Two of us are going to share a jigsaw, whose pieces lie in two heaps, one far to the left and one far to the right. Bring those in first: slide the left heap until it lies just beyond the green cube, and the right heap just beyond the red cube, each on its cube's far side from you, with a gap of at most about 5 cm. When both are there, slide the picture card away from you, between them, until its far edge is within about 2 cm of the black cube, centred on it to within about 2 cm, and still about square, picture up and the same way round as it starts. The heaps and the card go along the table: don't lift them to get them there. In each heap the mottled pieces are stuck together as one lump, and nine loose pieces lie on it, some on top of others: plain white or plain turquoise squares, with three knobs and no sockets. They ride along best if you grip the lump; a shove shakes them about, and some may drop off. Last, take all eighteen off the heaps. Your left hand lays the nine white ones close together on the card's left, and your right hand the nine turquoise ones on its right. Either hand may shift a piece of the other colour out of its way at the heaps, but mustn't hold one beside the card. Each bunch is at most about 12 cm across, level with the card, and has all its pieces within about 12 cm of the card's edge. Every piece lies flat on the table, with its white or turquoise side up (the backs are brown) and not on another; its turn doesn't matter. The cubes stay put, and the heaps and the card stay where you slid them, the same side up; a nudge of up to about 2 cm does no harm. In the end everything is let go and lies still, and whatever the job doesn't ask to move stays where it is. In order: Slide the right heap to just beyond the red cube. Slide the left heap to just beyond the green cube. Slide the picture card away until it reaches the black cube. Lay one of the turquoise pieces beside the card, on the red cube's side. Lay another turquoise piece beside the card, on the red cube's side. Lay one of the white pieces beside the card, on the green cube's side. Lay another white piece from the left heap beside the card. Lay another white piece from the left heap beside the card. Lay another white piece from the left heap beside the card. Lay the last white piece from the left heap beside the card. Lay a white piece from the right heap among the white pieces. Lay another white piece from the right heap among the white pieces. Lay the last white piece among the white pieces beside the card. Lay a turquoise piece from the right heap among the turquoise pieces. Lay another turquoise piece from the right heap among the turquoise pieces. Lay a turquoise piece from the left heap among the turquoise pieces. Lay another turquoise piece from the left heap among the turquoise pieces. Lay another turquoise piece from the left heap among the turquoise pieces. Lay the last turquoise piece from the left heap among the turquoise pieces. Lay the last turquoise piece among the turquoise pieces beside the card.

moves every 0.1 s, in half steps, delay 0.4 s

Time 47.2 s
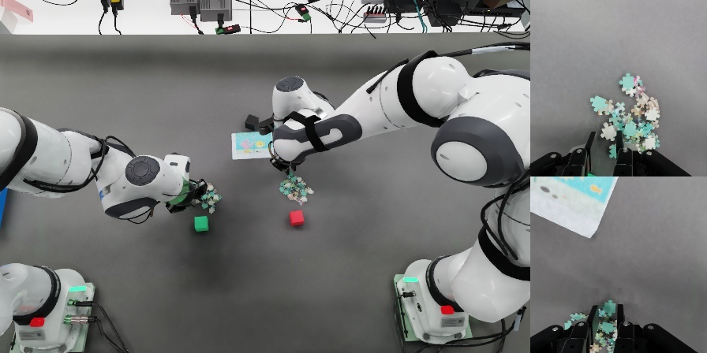C566 R525750364508598480587503550024e589607320 L450751338515598514579480558025e392593293

R494506506 L496492498
R494506504 L496492498
R494506504 L496492498
R494506504 L496492498
R494506504 L496492498
R494506506 L496494498
R494504506 L494496496
R494502506 L492498496
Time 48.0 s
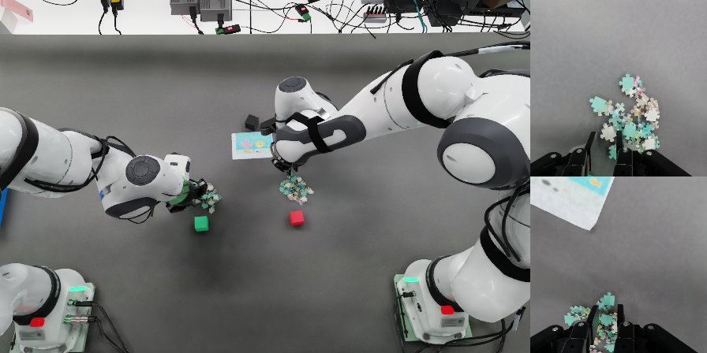C566 R526749363508598480586503550024e590606319 L451750338515598514579479558025e392593293

R496500504 L494500496
L496500498
hold
R502498498
R504498498
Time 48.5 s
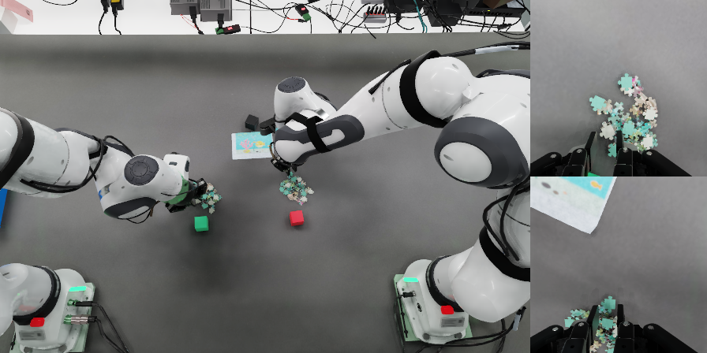C566 R525750364508598480586503550024e590607319 L450749338515598515579479558025e392593293

R504498498
R504498498
R504498498
R504498498
R504498498
R502498498e502498498
R500498500e502498498
R498498502e502498500
R498498502e502498500
R498498504
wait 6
R500508500 L502504502490498498500
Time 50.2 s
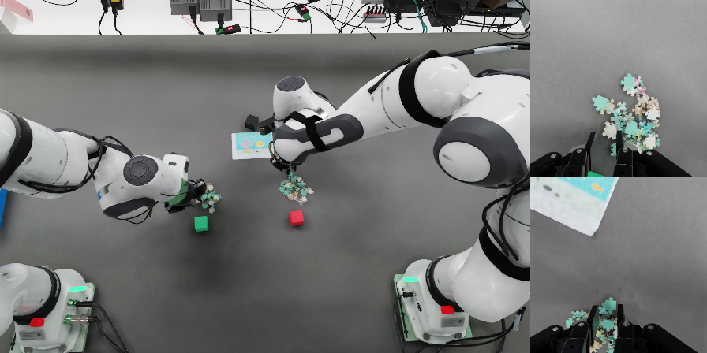C566 R525750364508598480586503550024e589607320 L450749338515598514579479558025e391592293

R500514500500502500500 L502508504482494496500
R502518500 L502510508480492493500
R500520500 L500512512486494494500
R500520502 L502516510492496496500
R498520504 L508522498494498498500
R496518506 L514524490
R496516508 L516526488
R494516510 L514526492
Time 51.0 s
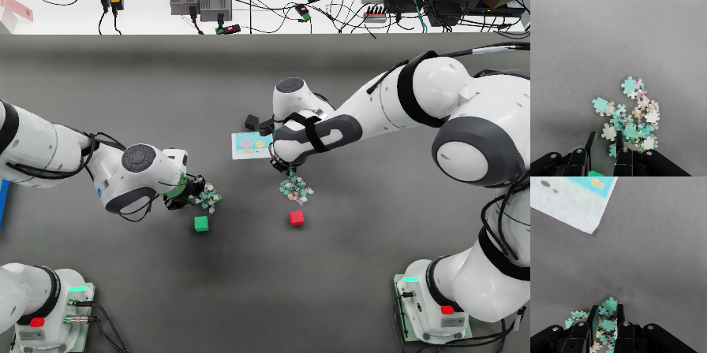C566 R525751363508597479586503550024e589608320 L449749339517598508577482561025e386592297

R494514510 L512526494
R496514510 L512528494
R496512510 L514526496
R496510510 L514524496
R496508510 L512518498
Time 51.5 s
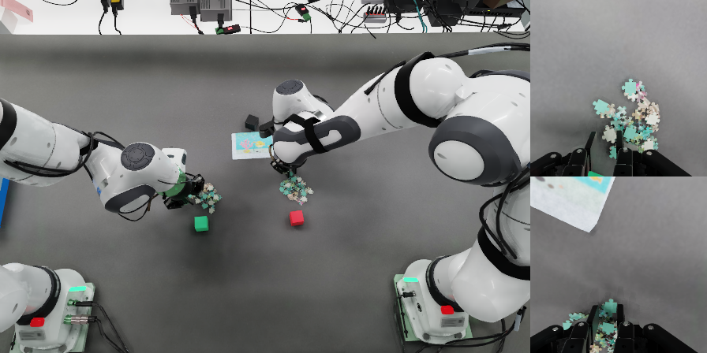C566 R525753363509597478586504550024e588608321 L449749339517598507577482561025e386593299

R496508510 L508510500
R498508508 L504502502
R500506504 L500496504
R502504502 L496494502
L496494502
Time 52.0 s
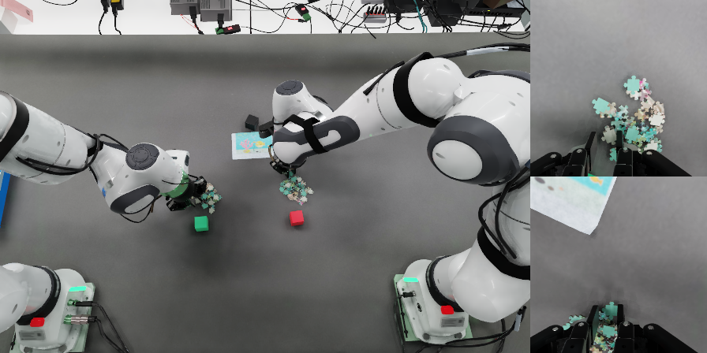C566 R525754363508597479587504550024e588609321 L451753338517598505577484562025e387594301

L496494500
L496496500
L496496498
L496496498
L496496498
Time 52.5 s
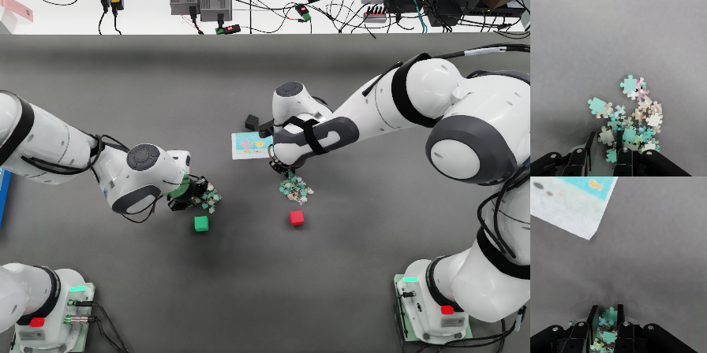C566 R525755364508598480587504549024e588609322 L451753339517598505576483562025e388595302

L496496498
L496496498
R502500500 L496496498
L496496498
L496496498
L496496500
L496496500
L498496500
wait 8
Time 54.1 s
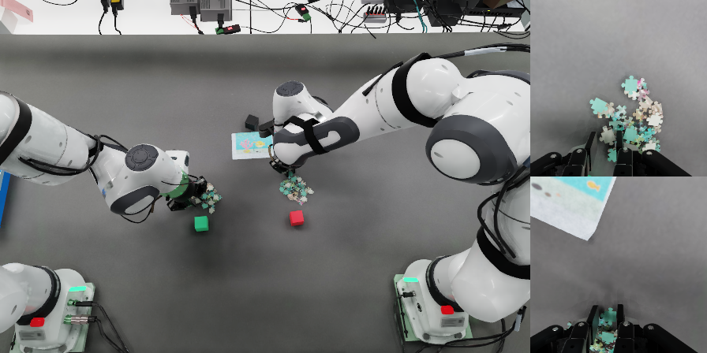C566 R525755364508598480587503549024e588609322 L451752339517598506577483562025e388595301

hold
hold
hold
hold
R500500498502500500488 L500502500500500500491
R500500498502500500488 L500502500500500500491
R500500498500500500489 L500502500500500500492
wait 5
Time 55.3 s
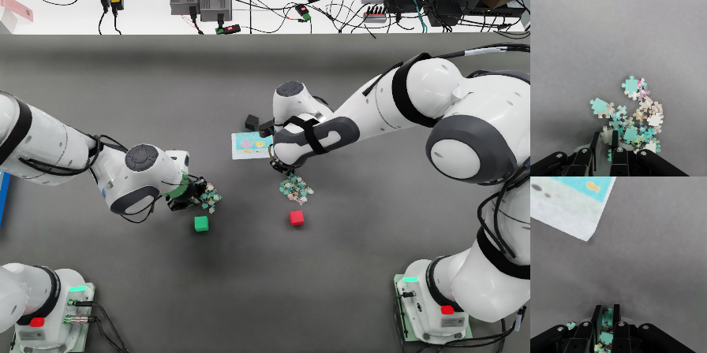C566 R525755364508598480587503550016e588609321 L451752339517598506577483562017e388594301

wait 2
R500492496 L500494500
R500484498 L498486498
R504466492 L500468492
R508448486 L502450486
R513438478 L507442478
R517434470 L505440476
R513446472 L496454482
R509462478 L492468490
R502476484 L488482498
R500484488 L488490502
R496486490 L490492502
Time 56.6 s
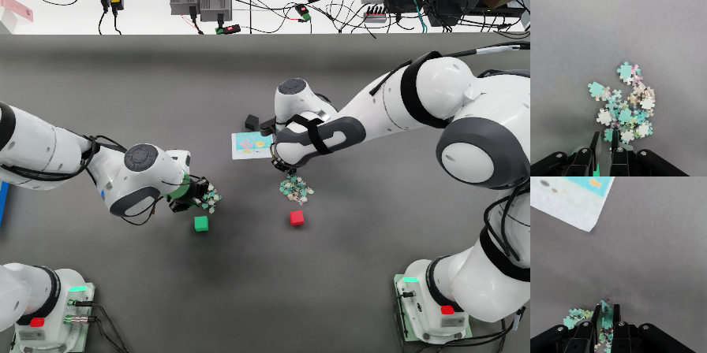C566 R527749363508598482586502551016e590606318 L454745335519598506576482563017e385592296

R496486492 L492492502
R494486492 L494492500
R496486496 L498492500
R496490500 L500494500
R498496502
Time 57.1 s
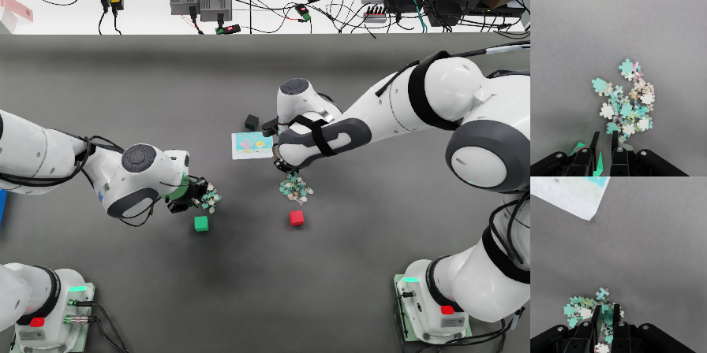C566 R528747361508598482586502551016e592603316 L453744335518598506576482563017e384590294

hold
hold
hold
hold
hold
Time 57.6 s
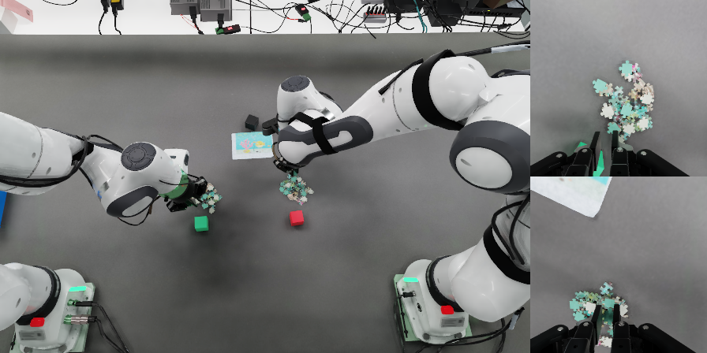C566 R527745360508598480587503549016e592603316 L453743335517598506577483562017e383589293

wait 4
R501504530504500500490
R502504560506502502490
R504504590512506502490
R505506612518510504490
R503510610520510505490
R503514610522510505490
R503514610524510503490
R501514604524510503490
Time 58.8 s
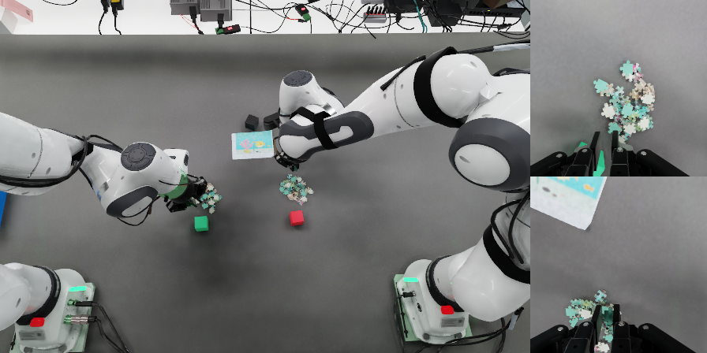C566 R528744366506598482588503547016e593603317 L452743335517598506577483562017e383589292

R501514606522508501490
R501516610520508501490
R501516604518506500490
R501522600514504498490
R501530596510502498490
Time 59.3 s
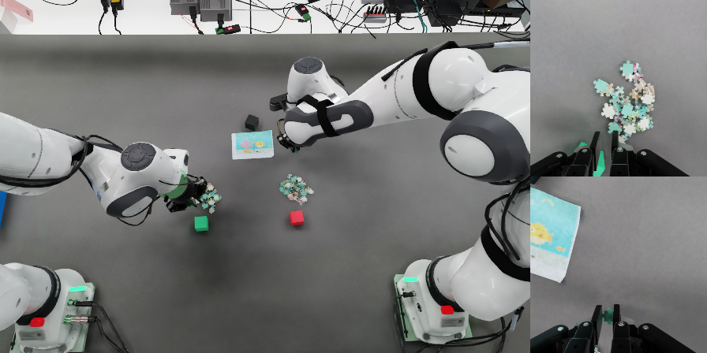C566 R529746385500600492592503540016e593607321 L452743335517598506577483562017e383589292

R498534574508500496490
R499536552508498496490
R499530534506496496490
R499522524508496496490
R499514524508496496490
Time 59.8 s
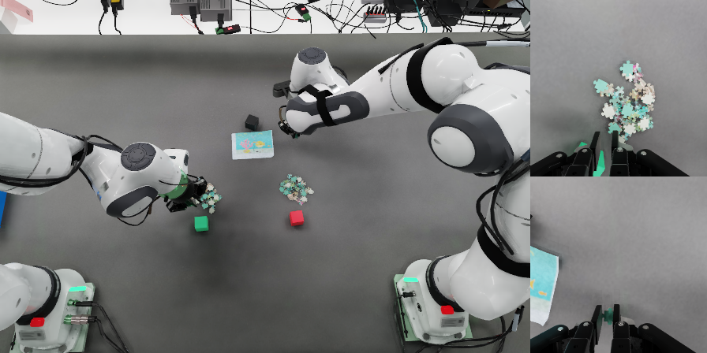C566 R530748399498600497593503535016e592611326 L452743335517598506577483562017e383589292

R499510524508496496490
R499508524508496496490
R499508524508496496490
R499508522508496496490
R501510522508496496490
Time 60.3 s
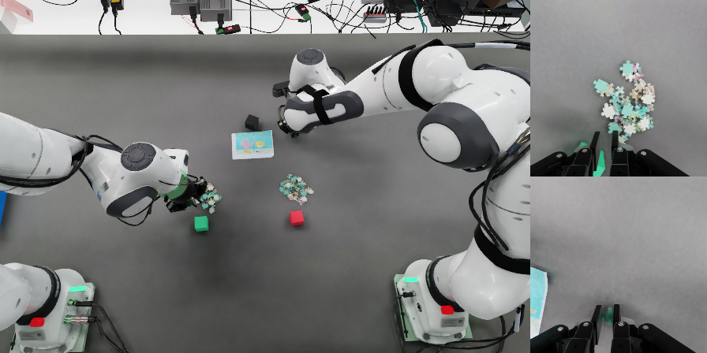C566 R530752400498600496594503535016e591615329 L452743335517598506577483562017e383589292

R501508522508496496490
R499508524508496496490
R499506524510496496514
R499506524510496496511
R499506524510496496511
R501506522508496496500
R500504518506498496500
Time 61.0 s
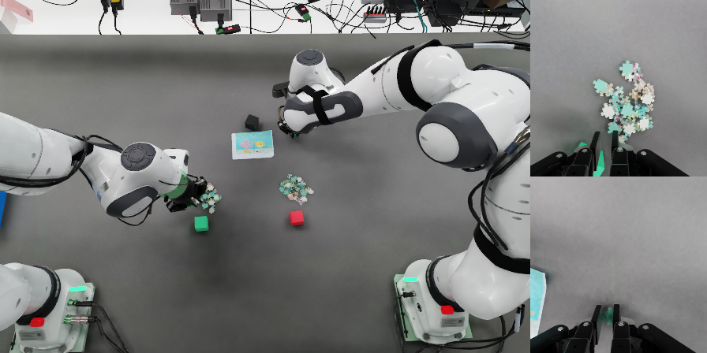C566 R530753400499600496594503535016e590615329 L452743335517598506577483562017e383589292

R498504512
R498502508
hold
hold
hold
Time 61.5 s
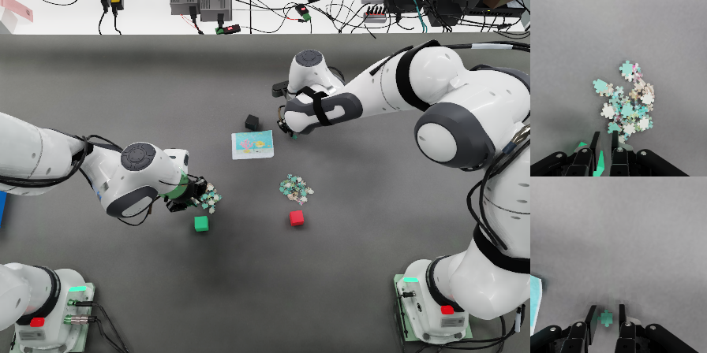C566 R530754402500600499593501537027e590616330 L452743335517598506577483562017e383589292

hold
R501478476 L498506504498488498500
R497456454498502498500 L494512508498478498500
R499456454 L494512506498480498500
R502454428494504494500 L496512504496478498508
R511458404490506490500 L498510500496478498508
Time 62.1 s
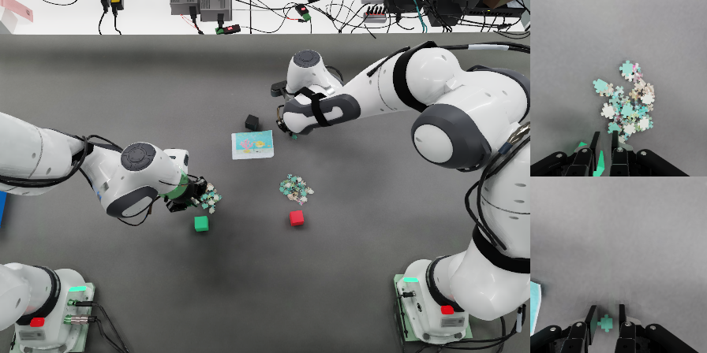C566 R529754403501600500593500537027e589616329 L452743335518598506576483562017e383590293

R513462384488508486500 L498508502496476496507
R517468404490506488500 L498504500498480498500
R517474400490508488500 L498504500498480498500
R519478398488508486500 L498504500498478496500
R521482389486510482500 L498506500496476496500
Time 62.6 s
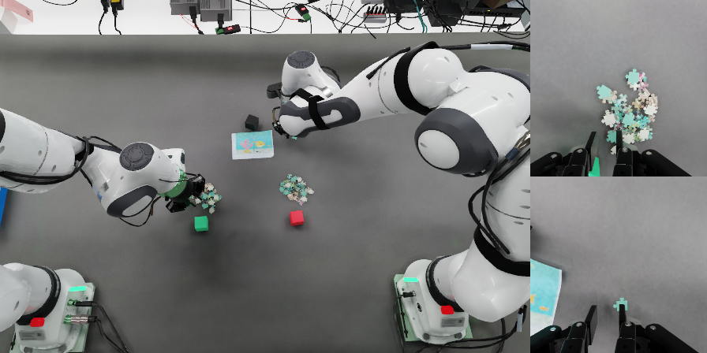C566 R526749395503600498594498533027e588613325 L451745337518598506568483572025e384591295

R520482409490508486500 L496504498496480498500
R516486408490506488500 L494506498496480498500
R520488413492506490500 L494506498498480498500
R522488413492506490500 L496506498498480496500
R520488419492506490500 L496506496498482498500
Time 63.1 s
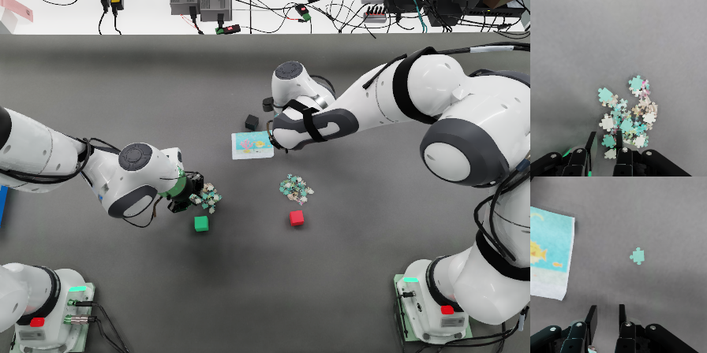C566 R525748380511599492596491528027e586609320 L451746338519598507559483579025e385591296

R520486427492504492500 L496504494498484498500
R520486437494502494500 L494504496498484498500
R520488445494502496500 L496504496498486498500
R521490451 L496506496498488498500
R521490453 L496506494498488498500
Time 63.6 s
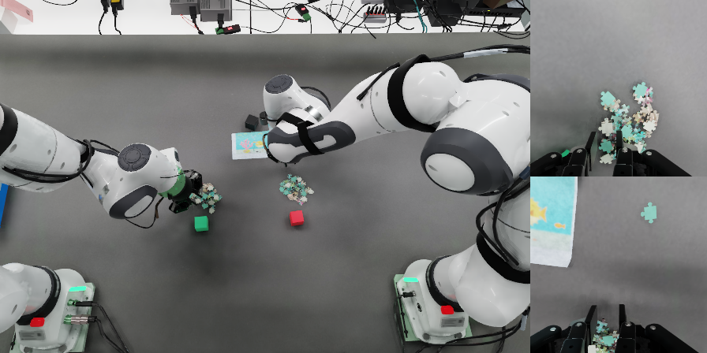C566 R525749370516598489596487525027e585608317 L451748339520598508552483584025e386592297

R519490455 L496506494498488498500
R517490454 L496506496498488498500
R515490456 L496506496498488500500
R513488462 L496504494498490500500
R513488468 L498500494500494500500
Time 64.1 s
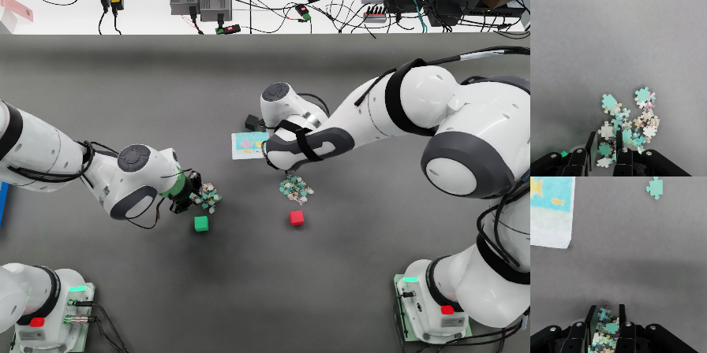C566 R525751364518597487596485524027e584608316 L451749339521597508546483587025e387593298

R513486472 L500498494
R513486474 L500498494
R513484474 L500498494
R513484476 L498498494
R513486478 L498498496
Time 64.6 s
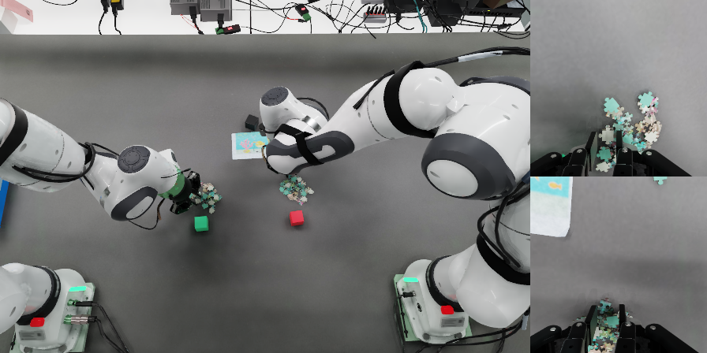C566 R526751362519597487596484524027e584607315 L450750339521597509544483588025e388593298

R510490482 L496498496
R506494488 L496498498
R502500496 L496498498
R498504500 L498496500
R496506502 L498496500
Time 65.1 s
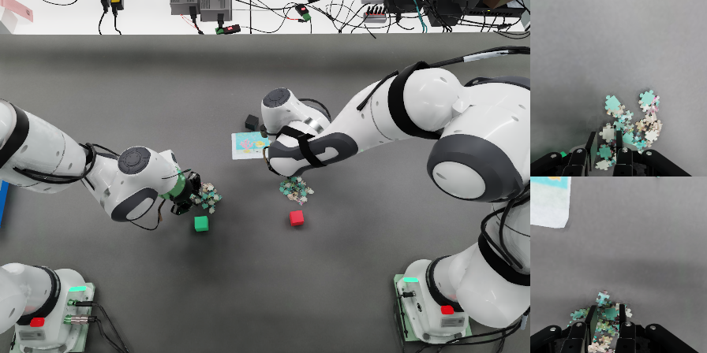C566 R527749359519597487596485525027e585605314 L451750339521597509542483589025e388593298

R494506502 L500496500
R492506500 L500496500
R494506500 L500496500
R494506502 L500496502
R496506504 L500496502
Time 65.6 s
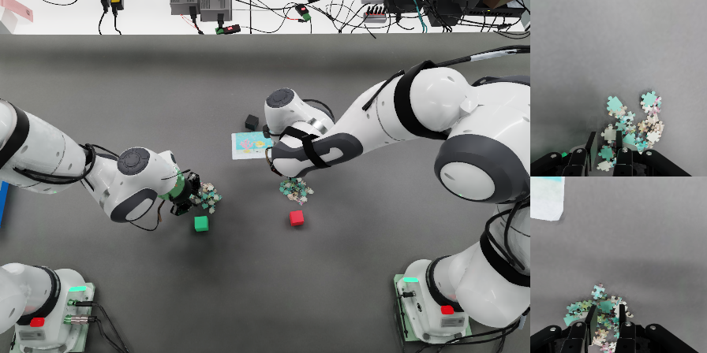C566 R528749359518597487596485524027e587604313 L450750339521597509542483589025e388593298

R496506504 L500496502
R496504504 L500496502
R496504504 L500496500
R496502504 L500496500
R496500506 L500496500
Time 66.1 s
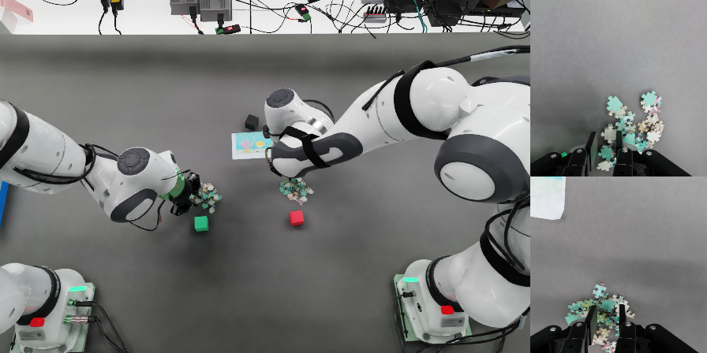C566 R528749358518597486596486524027e586604313 L450750339521597509542483589025e388593298

R496498504
hold
hold
hold
hold
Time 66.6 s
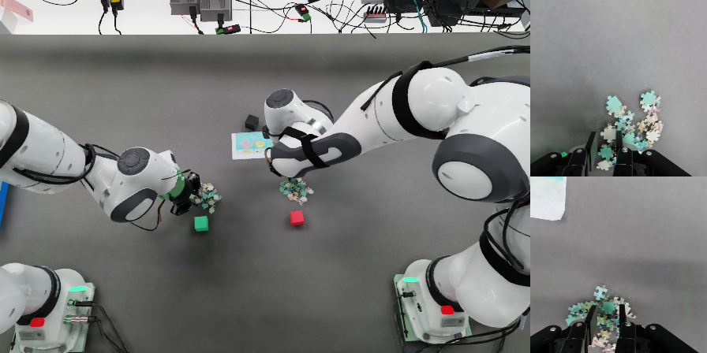C566 R527749359518597486596486524027e586605314 L450750339521597509542483589025e388593298

hold
hold
hold
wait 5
R502504502 L498504500
R502510502 L498508500
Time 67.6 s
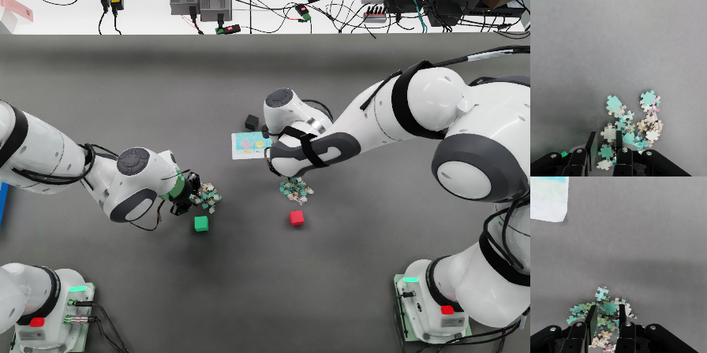C566 R527749359518597486596486524027e586605314 L450750339521597509542483589025e388593298

R504514502 L498512502
R504516504 L500514502
R502518504 L504514502
R500516506 L504516502
R498514506 L506518502
R498512508 L506518502
R496512510 L506520502
R496510510 L506520502
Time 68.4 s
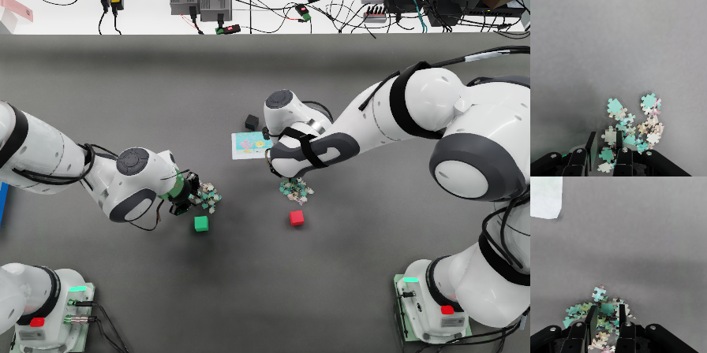C566 R528751358519597485596485525027e585606314 L449750339520597509542483589025e388593297

R496508510 L506518502
R496506510 L508518502
R496506508 L508518502
R496506508 L508518502
R498506506 L508516502
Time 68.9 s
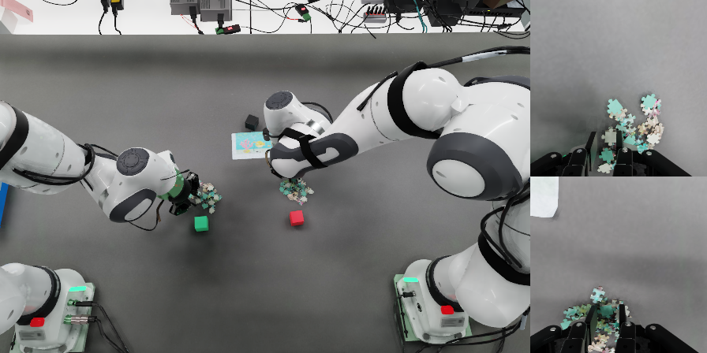C566 R528752358519597485596485525027e585606315 L449750339520598509542483589025e388593297

R500506504 L508512504
L510508506
L508502506
L506498506
L502498502
hold
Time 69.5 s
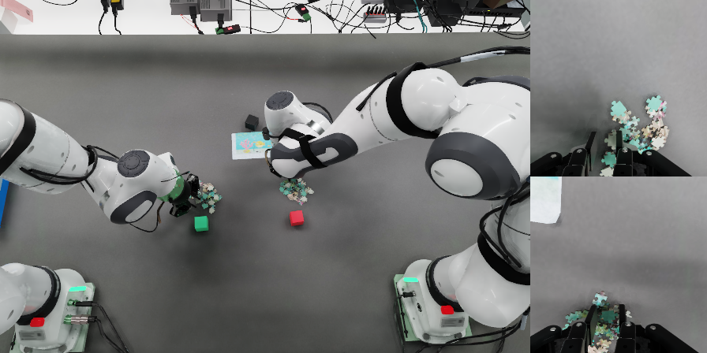C566 R528753359518597486596486524027e585607315 L449752338520598509542483589025e389594299

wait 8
L498502500
L498504500
L498502500
hold
hold
L498500498
hold
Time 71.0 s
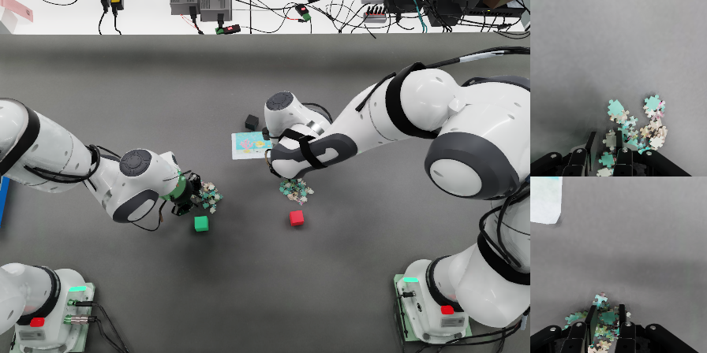C566 R528753359518597486596486525027e585607315 L450753339521597509542483589025e390595300

hold
hold
hold
L498502498
hold
hold
hold
L498500500
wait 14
R500500500500500500491 L500500500500500498492
R500500500500500500491 L500500500500500498492
R500500500500500500492 L500500500500500500492
hold
L502500496
L502500496
L502500496
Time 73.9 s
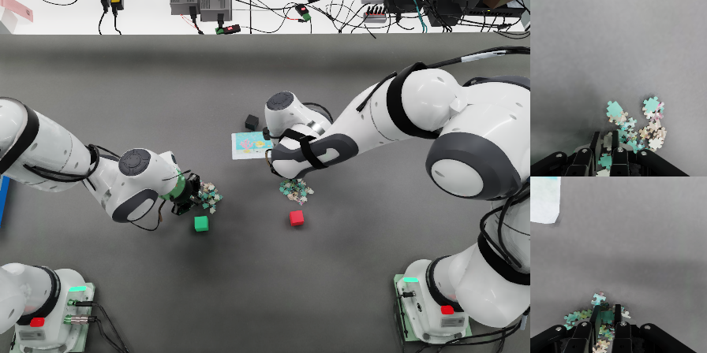C566 R528753359518597486596486524018e585606315 L450753339521597509542483589016e390595300

L502500496
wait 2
R498496500 L500494498
R496492500 L500490496
R496492500 L500490498
R498492500 L500490498
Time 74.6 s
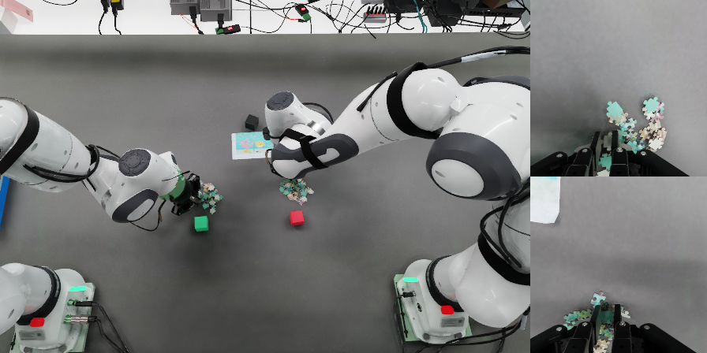C566 R528753359518597486596486524018e585606315 L450753339521597509542483589016e390595300

R498492500 L500490498
R498492500 L500490498
R498492500 L500490498
R498492500 L500490498
R498492500 L500490498
R498492500 L500490498
R500494498 L500490500
R500496498 L498492504
L498492506
L498494506
L500496504
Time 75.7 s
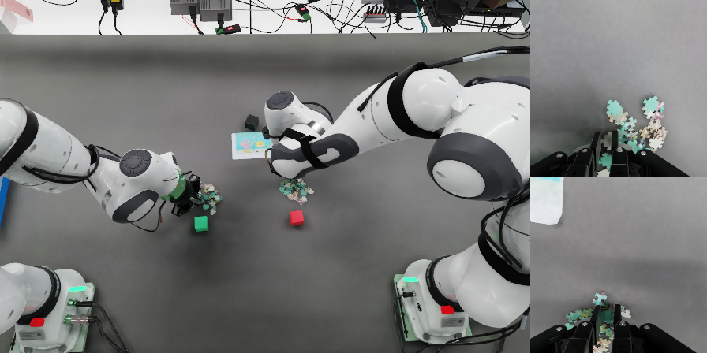C566 R527752360518598487596486524018e585606315 L450752338520598508543484589016e389594299

hold
hold
hold
R498492496 L502492498
R498482494 L506484496
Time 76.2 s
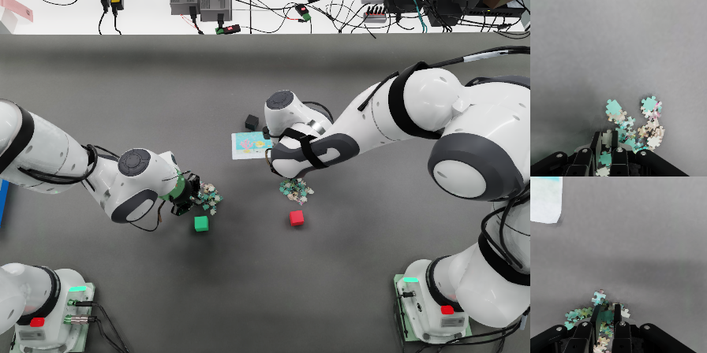C566 R528752359518597486596485525018e585606314 L450751339521597509542483589016e389594298

R498472492 L508472492
R498464490 L508464492
R501460480 L512460488
R505460472 L516458486
R507474474 L514470490
R509486478 L508482494
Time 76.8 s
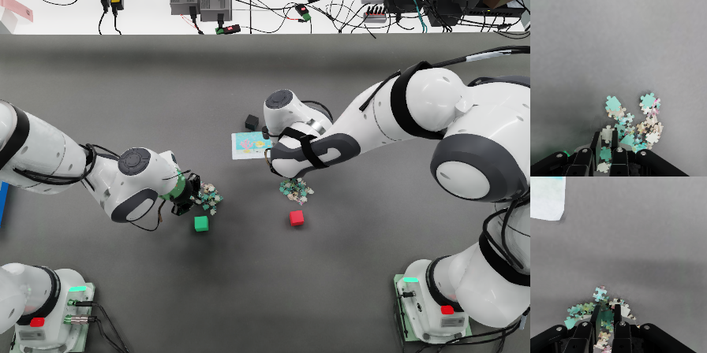C566 R527749359519597486596485525018e586604313 L451749338521597509542483589016e387593297

R506496486 L504494496
R506502490 L502500496
R504504492 L504502498
R502504492 L506502498
R500502494 L506500498
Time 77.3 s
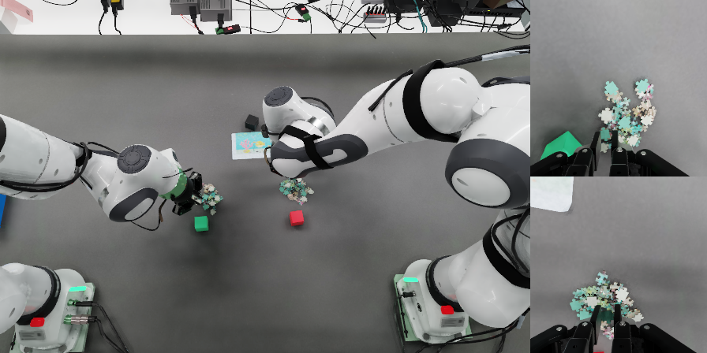C566 R527743356519597487596485525018e588602310 L453743337521597509542483589016e385590292

L506500498
L506500500
L504500502
L502500504
L502500506
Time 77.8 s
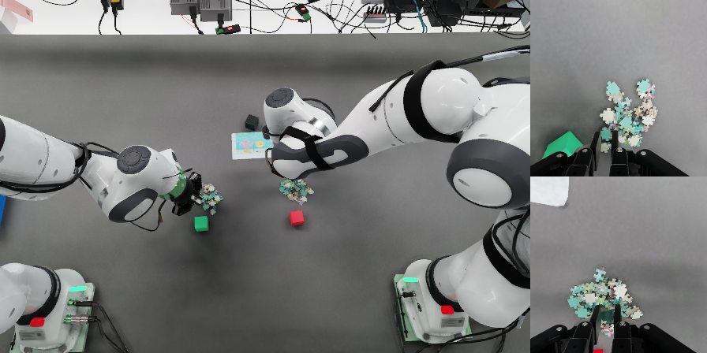C566 R528744355519597486596485524018e589601310 L453743336520597509542483589016e385590292

L502500506
L502500504
L504500504
L504500502
hold
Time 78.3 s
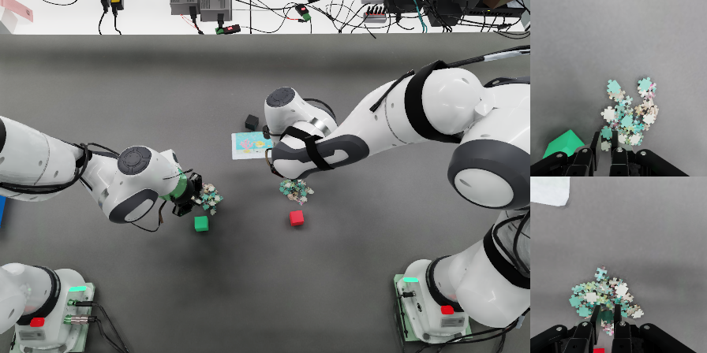C566 R528744355518597486596485524018e589601310 L453744336520598509542483589016e385590291

hold
hold
hold
hold
R497502530502496502500
R492504560502494504500
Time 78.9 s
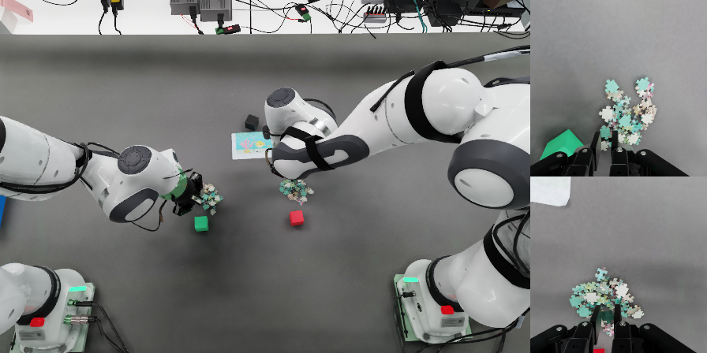C566 R528744355518597486596486524018e589601310 L453743336521597509542483589016e385590291

R492504568502492504500
R486506586502488508500
R479512595502484510500
R473520605502480512500
R473526611502476512500
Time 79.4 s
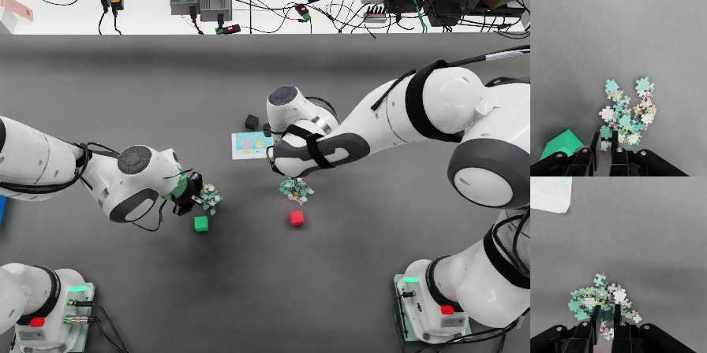C566 R528743359517598487596487527018e589601311 L453743336521597509542483589016e385590291

R471528613502476512500
R469530613504476512500
R472526581502482508500
R472528581502486506500
R470528583502486506500
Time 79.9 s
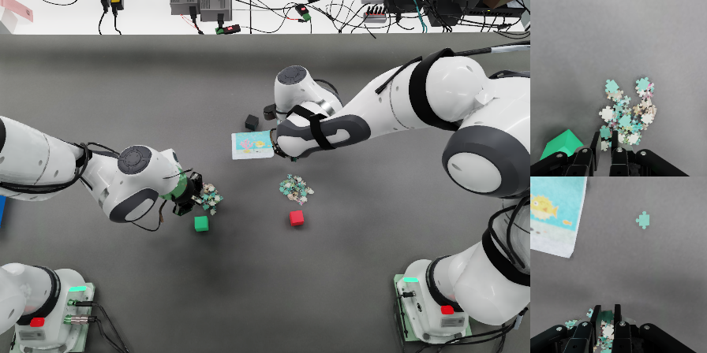C566 R527742374510599491593494537018e590603315 L453743336521597509542483589016e385590291

R467528597502486506500
R469536605500490504500
R473546607
R478550577
R481552549
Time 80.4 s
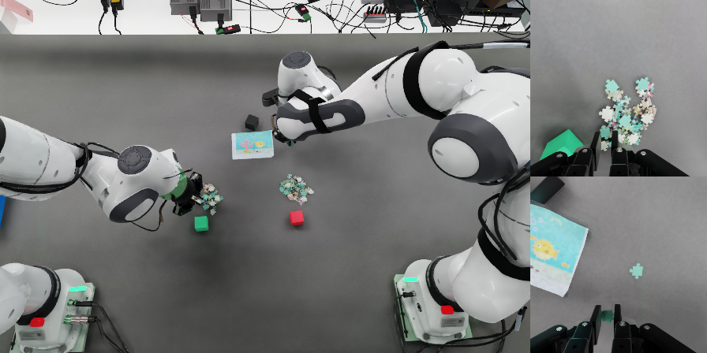C566 R525744389505600494588499547018e589609322 L453743336521597509542483589016e385590291

R485544526
R488534512
R490526508
R490520508
R490520508
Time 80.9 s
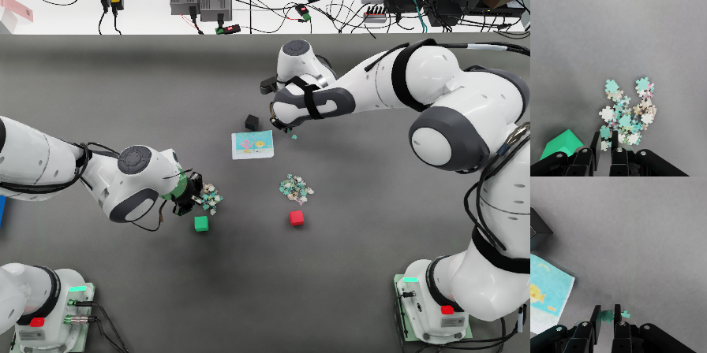C566 R523749403502600495587501549018e588617329 L453743336521597509542483589016e385590291

R490520508
R490522508
R490522508
R490522510
R490520510
R490518510500498496512
R490518510500498496512
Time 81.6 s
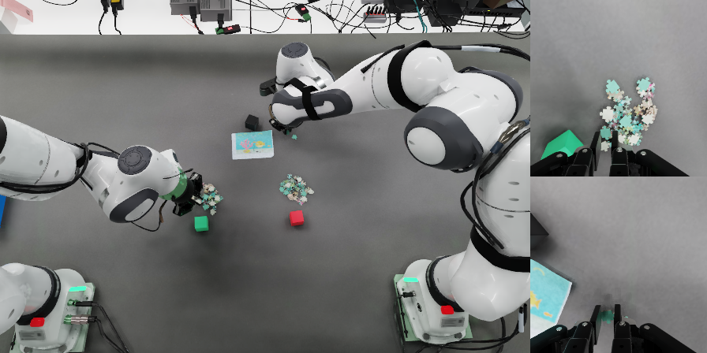C566 R523751403502600494587501549018e587619331 L453744336521597509542483589016e385590292

R490518510500498496510
R492516510
R494512510
R498504508
R500498504
